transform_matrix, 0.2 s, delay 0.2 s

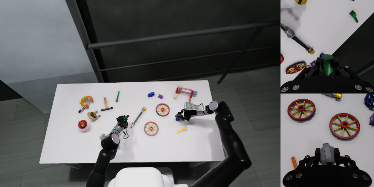R 476 -306 91, 13 69 -71, 98 -18 0, 27. L 455 79 144, 72 -25 -65, 66 55 52, 20. Camera 50 -2 1277, 46 -3 -89, -6 -100 0
right matrix: 0.127 0.983 0.133 0.476 0.698 -0.184 0.692 -0.306 0.705 0.005 -0.709 0.091; gripper: 0.027
left matrix: -0.229 0.657 0.718 0.455 0.798 0.549 -0.248 0.079 -0.557 0.516 -0.650 0.144; gripper: 0.020

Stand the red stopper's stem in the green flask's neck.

right matrix: 0.124 0.983 0.132 0.477 0.700 -0.181 0.691 -0.303 0.703 0.007 -0.711 0.088; gripper: 0.000
left matrix: -0.228 0.657 0.719 0.455 0.798 0.548 -0.249 0.079 -0.557 0.517 -0.649 0.143; gripper: 0.004
